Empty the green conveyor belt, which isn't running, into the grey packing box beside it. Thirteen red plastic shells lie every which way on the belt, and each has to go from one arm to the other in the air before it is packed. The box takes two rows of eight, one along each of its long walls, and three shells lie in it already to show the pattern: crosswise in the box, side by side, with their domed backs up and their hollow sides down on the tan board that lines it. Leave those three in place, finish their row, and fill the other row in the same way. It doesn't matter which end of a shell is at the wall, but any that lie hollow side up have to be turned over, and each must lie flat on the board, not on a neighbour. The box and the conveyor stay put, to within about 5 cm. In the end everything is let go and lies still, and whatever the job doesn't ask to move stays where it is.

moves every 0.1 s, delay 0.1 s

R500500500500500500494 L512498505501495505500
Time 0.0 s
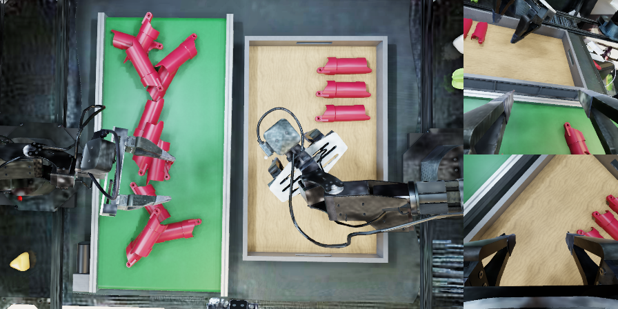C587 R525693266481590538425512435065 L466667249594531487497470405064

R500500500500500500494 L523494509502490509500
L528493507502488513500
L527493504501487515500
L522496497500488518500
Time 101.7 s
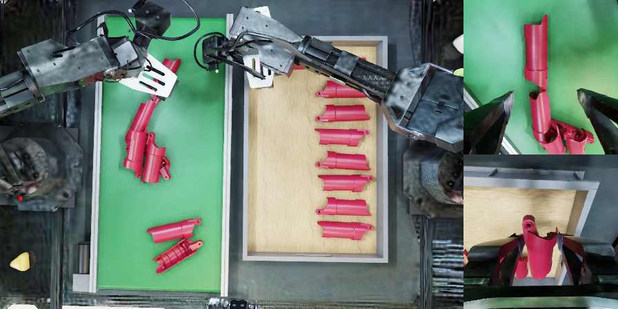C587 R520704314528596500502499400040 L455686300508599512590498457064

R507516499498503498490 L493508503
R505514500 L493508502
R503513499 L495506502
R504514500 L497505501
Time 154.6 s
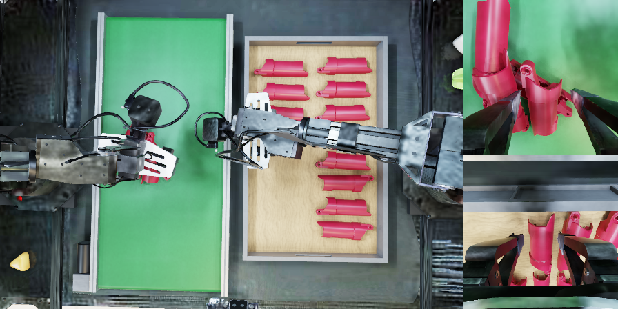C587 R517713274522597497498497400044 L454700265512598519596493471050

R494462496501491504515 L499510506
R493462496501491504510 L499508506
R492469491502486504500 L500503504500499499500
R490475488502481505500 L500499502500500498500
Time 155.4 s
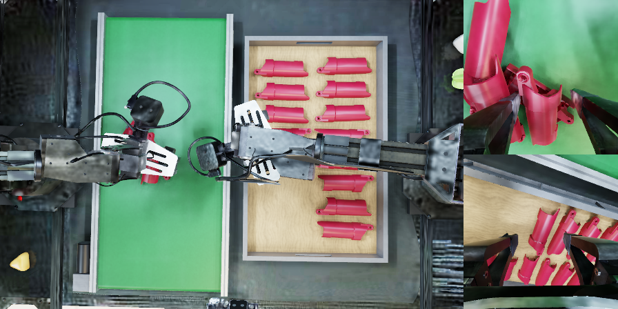C587 R514697271516599506532501405058 L455702265514597518595492471045

R491489485503477504500 L500499503500499500462
R491489484503477504500 L500499503500499500462
R492490484503477504500 L500499502500499500462
R492490484503477504500 L500499503
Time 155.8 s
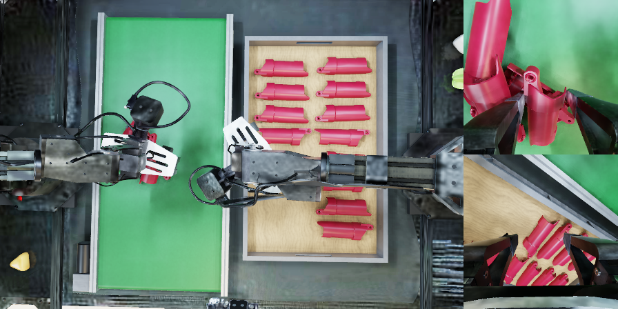C587 R510694267510599513556505418058 L455702265514597518595492471040

R490489484503478504500 L505484503500499498490
R489488484503479504500 L509470501500500496490
R491490489502485503500 L509471499500501496490
R489488488503484503500 L513471499498496501490
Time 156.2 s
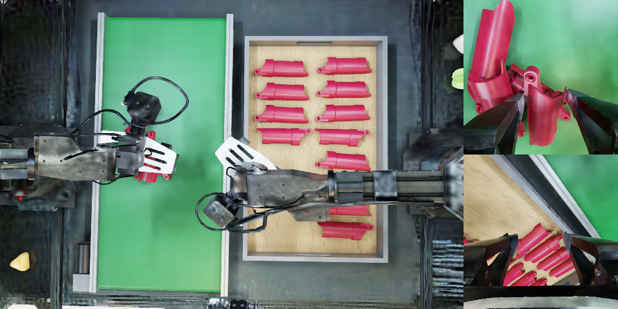C587 R507691262502598518575510435058 L455698266515597519596491473039

R486485487503481504500 L516470498495491507490
R483485482504478504500 L522474497493487511490
R482488480504478504500 L525482496492485512490
R480488480504478504500 L526489495493485512490
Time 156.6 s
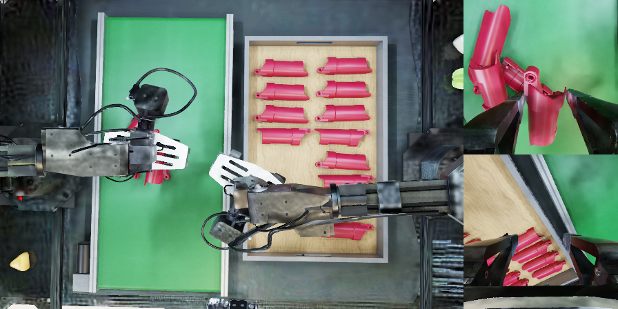C587 R503688259496598522588513454058 L460689266504599515599498484039

R480488481505478503500 L527492494493485512490
R478488480505478503500 L525495492492486513490
R476489479505478502500 L523497493492487514490
R475492478506478501500 L521498492492487514490
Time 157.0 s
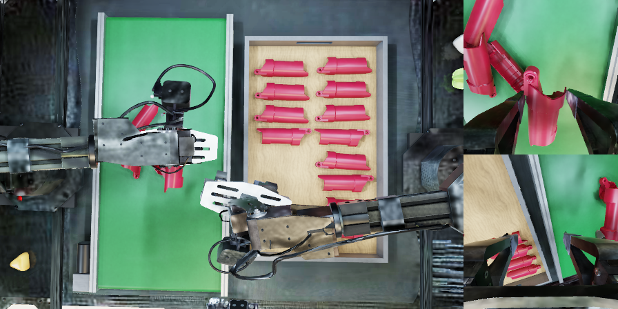C587 R496684253487596525596518480058 L469688265486599506599514501039

R475492478506479501500 L520498492493488515490
R475493481506480502500 L520498493493488514490
R476494486505482502500 L519497493494490513490
R482497492503488501500 L514496495496493508490
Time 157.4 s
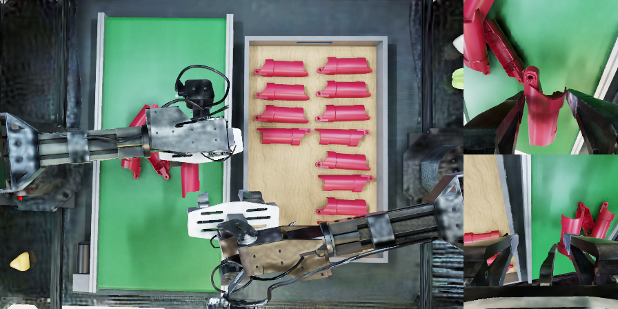C587 R487680246480594527598520506058 L475690264468594494593533514039

R487500500502494501500 L509496496497495504490
R490502506501497501500 L507495497498497502490
R490503509 L505496497498498502490
R491503510 L504495497
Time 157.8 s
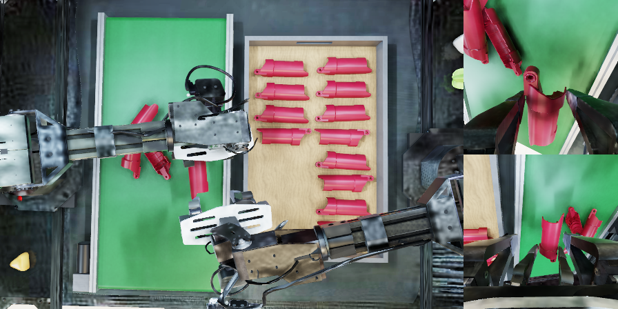C587 R484680246477593528597520514058 L478690263461592489590540518039

R492503510500499500500 L504495497499498501490
R492503508 L505495497
R492503509500498501500 L505496497499498501490
R493503508 L504495498
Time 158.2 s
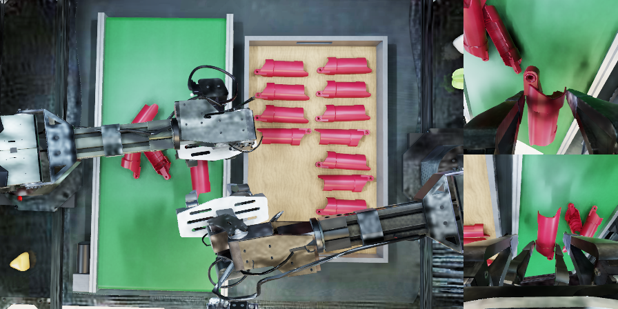C587 R482681249476593528597520516058 L479690263460591488589542518039

R494503506 L502495498
R497503503 L502495498
R498503501 L502495498
R498504501 L502496498
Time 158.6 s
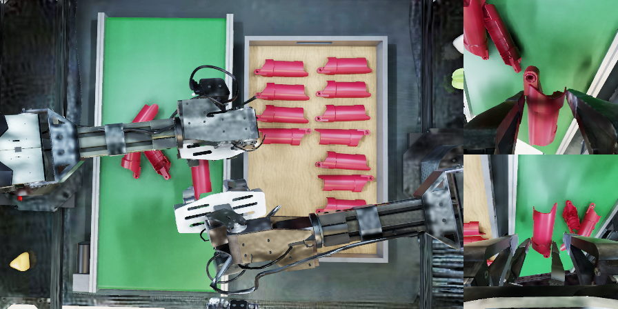C587 R481680250475593528596521516058 L479690263459590487588543519039

R498503501 L502496498
R498504501 L501497498
R498503500 L500498498
R499501501 L500498498
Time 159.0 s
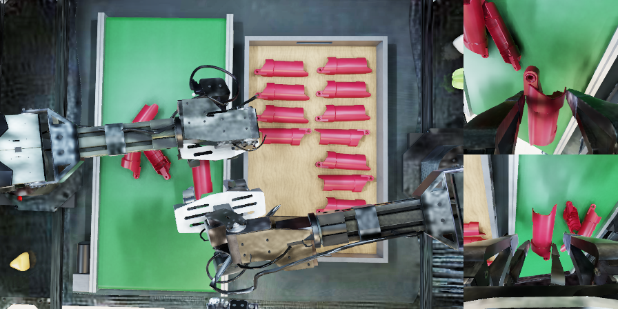C587 R481681250475593528596521517058 L480690263459590487588543519039

L500498498
hold
hold
hold
R499498500
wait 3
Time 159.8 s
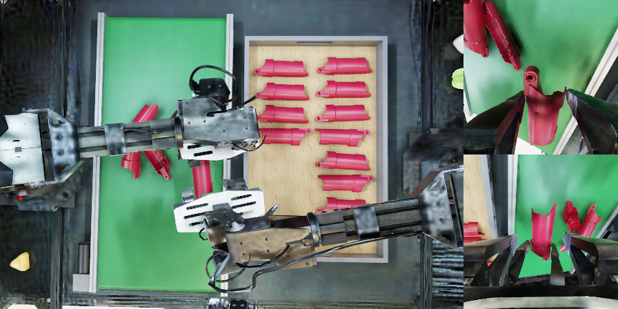C587 R481681251475593527596521517058 L480689263459590487588543519039

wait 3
R495512500499503500500
R490524500498506500500
R491533500498505499500
R496534501499503498500
R498525501
